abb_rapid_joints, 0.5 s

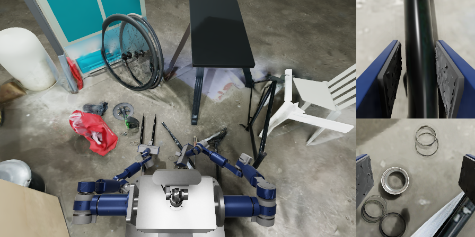R joints -52 89 26 -52 46 50 -27, 424 -14 105, 17 38 -91, 93 -35 3, 69. L joints -104 -104 122 -38 42 32 -57, 560 199 29, 58 -3 -81, -11 -99 -4, 26. Camera -142 3 1584, 53 -1 -85, 1 -100 2
T_ROB_R: MoveAbsJ [-52.5,88.9,25.8,-52.0,45.6,50.2,-27.5], vmax, fine, tool0;
T_ROB_R: g_MoveTo 69.3;
T_ROB_L: MoveAbsJ [-104.2,-103.5,122.3,-37.9,41.6,32.0,-57.3], vmax, fine, tool0;
T_ROB_L: g_MoveTo 25.6;

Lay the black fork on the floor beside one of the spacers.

T_ROB_R: MoveAbsJ [-53.1,93.9,24.0,-43.0,46.5,48.6,-31.6], vmax, fine, tool0;
T_ROB_R: g_MoveTo 69.6;
T_ROB_L: g_MoveTo 0.0;
